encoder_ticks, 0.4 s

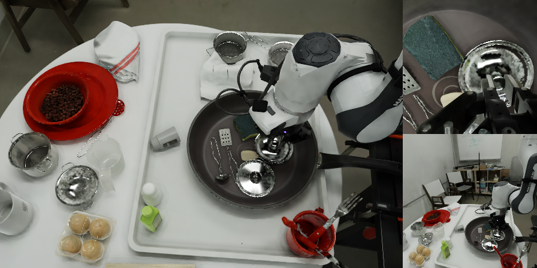R joints -25 29 9 -145 -29 173 -70, 422 -72 40, 1 0 -100, -99 12 -1, 18. Camera 557 303 785, 6 -45 -89, -99 -13 -1
1769,2373,2145,396,1715,4012,1248,18

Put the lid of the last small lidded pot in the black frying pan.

1767,2370,2147,392,1716,4011,1247,0
